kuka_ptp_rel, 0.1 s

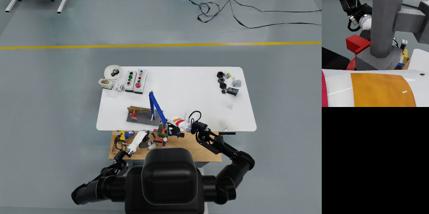R joints 35 -30 46 112 -74 21 -25, 331 -1 221, -38 84 -38, 88 46 13, 20, tips -70 114 181, -80 164 200, -69 120 144, -87 119 134, -108 124 126. L joints 9 33 -47 -117 96 18 0, 281 53 179, -6 -99 -8, 100 -6 2, 17, tips -1 144 169, 5 187 182, 17 144 132, 32 153 122, 53 161 116. Camera -15 8 1237, 44 1 -90, 1 -100 -1

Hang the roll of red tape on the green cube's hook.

R: GRIP(4.1)
L: PTP_REL {A1 0.05, A2 0.05, A3 0.00, A4 -0.17, A5 0.05, A6 0.04, A7 -0.01}
L: GRIP(32.4)
L: SET_thumb({thumb_x 0.0, thumb_y -2.3, thumb_z 0.9})
L: SET_index({index_x -0.4, index_y 4.5, index_z 0.6})
